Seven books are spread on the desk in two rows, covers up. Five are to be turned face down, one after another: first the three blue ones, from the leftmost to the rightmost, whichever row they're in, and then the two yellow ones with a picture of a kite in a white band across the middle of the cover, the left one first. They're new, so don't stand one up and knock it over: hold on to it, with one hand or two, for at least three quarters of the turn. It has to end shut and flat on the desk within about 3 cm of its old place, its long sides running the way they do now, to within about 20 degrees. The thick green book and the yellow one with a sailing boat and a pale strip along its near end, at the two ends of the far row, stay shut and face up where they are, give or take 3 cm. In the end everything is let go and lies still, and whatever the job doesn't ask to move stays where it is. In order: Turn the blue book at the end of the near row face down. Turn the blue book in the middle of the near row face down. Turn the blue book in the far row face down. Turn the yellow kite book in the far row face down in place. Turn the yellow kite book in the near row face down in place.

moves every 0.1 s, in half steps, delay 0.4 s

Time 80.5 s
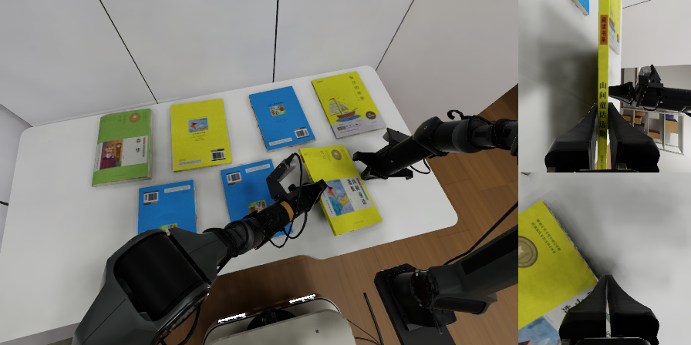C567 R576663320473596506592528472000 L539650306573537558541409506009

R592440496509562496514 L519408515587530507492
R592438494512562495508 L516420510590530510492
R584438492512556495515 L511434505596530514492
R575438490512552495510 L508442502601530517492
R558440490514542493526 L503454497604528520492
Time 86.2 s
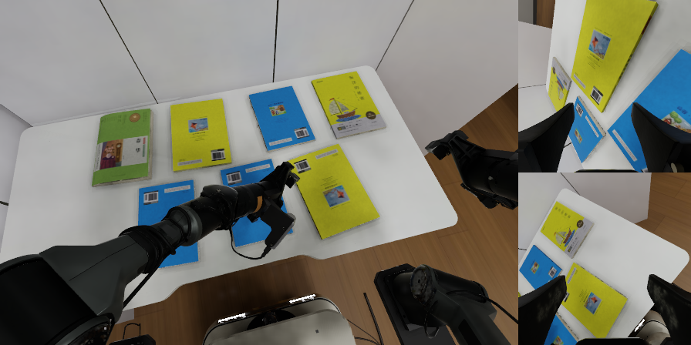C567 R592610303506580560575536444099 L511639300559569543459570442073

R460496455506464483500 L332424447480408466506
R460496455508464484500 L337428434479410460508
R462498453510464486500 L344434424482414456505
R464500454510464486500 L355440412483418452512
R464500454510464486500 L363446406486422451510
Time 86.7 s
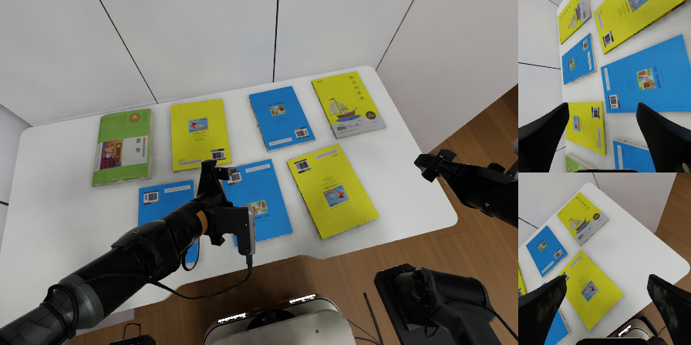C567 R585606297501575566588531464099 L481623294537569563510564424084

R464500454511464488500 L379454397490426450506
R464500454513464489500 L393458391492428449500
R468502455513466489500 L408464388498432450500
R474504454513466489500 L422466385502434451500
R476504457515468491500 L438472387509438457500
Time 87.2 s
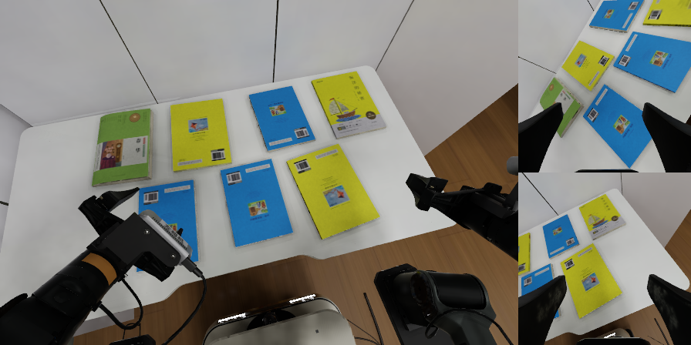C567 R576602289491566574597523492099 L447608274515568572575540447099

R476504457515470491500 L447476390512442462500
R483506461515474491500 L466480399516448469500
R483508463514474493500 L476482405519452474500
R484510467511476497500 L482484423516456479500
R486512472509480496500 L488488439513462483500
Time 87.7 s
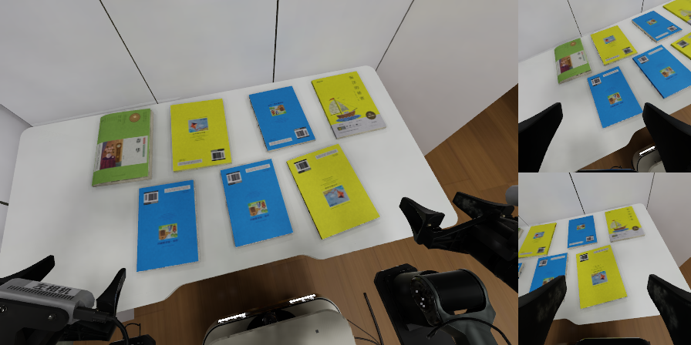C567 R570599282478557579598516515099 L432601253502563578598515486099

R492514482503488497500 L493490463509476490500
R497516489499494498500 L496490483505488495500
R498516491 L499490496504496499500
R498516493 L498488500
R498518493494496500500 L498488500
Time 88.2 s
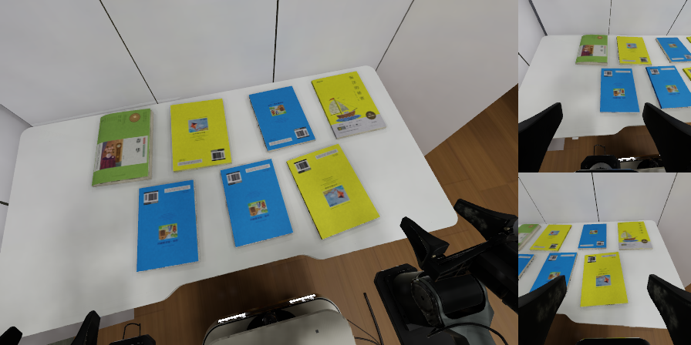C567 R568597276469548582595509531099 L427600235485556581598498520099

R498516493 L498488500
R499514496 L498490500
R500508498 L498494501
R500504500 L498496501
hold
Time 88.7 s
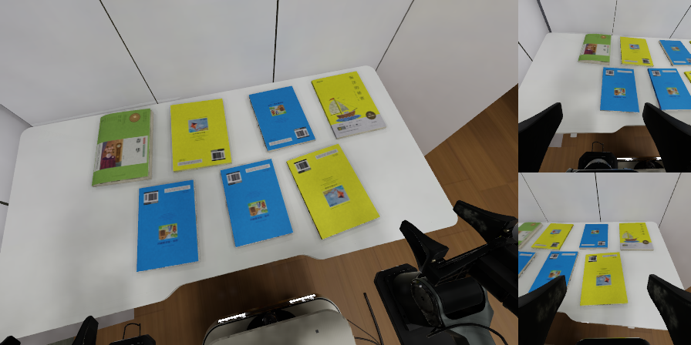C567 R567598276467548581594508533099 L427600234484556581598497521099

hold
hold
hold
hold
hold
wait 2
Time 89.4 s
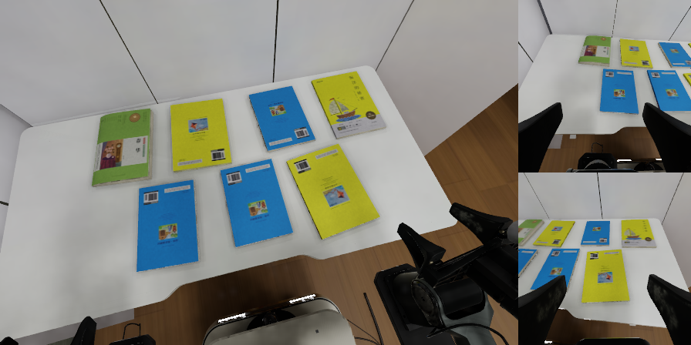C567 R567599275466549580594509533099 L427599234484555582598497521099

hold
hold
hold
hold
hold
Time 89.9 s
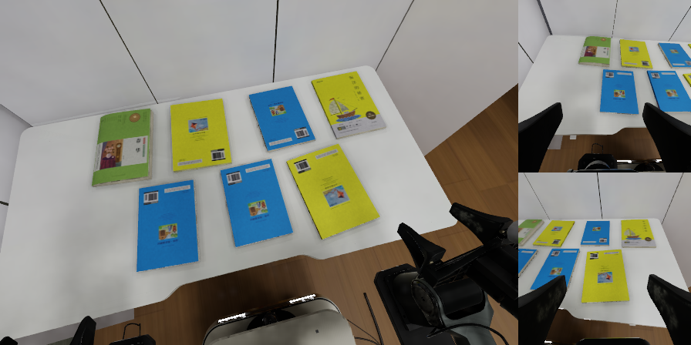C567 R567599275467549580594509533099 L427599234484555582598497521099

done
